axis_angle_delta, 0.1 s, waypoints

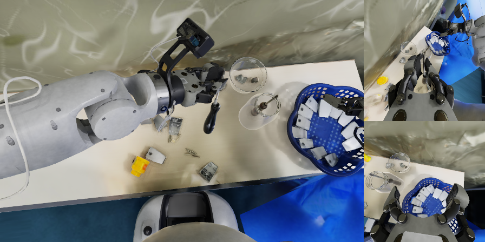R 444 -425 229, 79 21 -58, 27 -96 1, 121. L 426 -63 348, 34 -84 -42, -80 -49 34, 5. Camera 233 27 797, 22 -1 -97, -2 -100 0

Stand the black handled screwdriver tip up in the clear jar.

right position: 0.0 0.1 0.0
left position: -0.5 -8.8 3.9; rotation: -0.36 -0.73 -0.58 17.6; gripper: 0.0
